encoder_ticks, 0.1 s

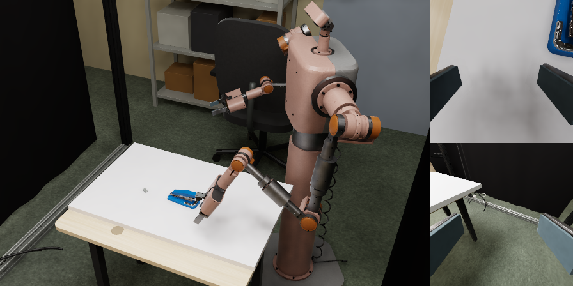R joints 61 -73 -79 -121 20 23 -1, 376 -417 104, 94 0 -33, 1 -100 2, 78. L joints -98 -85 117 -121 -4 97 -11, 502 300 64, 46 -15 -88, -33 -94 -1, 78. Camera 586 1622 1294, -9 -82 -56, -99 11 0
2740,1222,1146,668,2277,2311,2039,78,932,1086,3384,673,2007,3152,1926,78

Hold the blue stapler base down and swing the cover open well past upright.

2740,1222,1146,668,2277,2311,2039,78,1000,1084,3444,627,2046,3022,1953,78
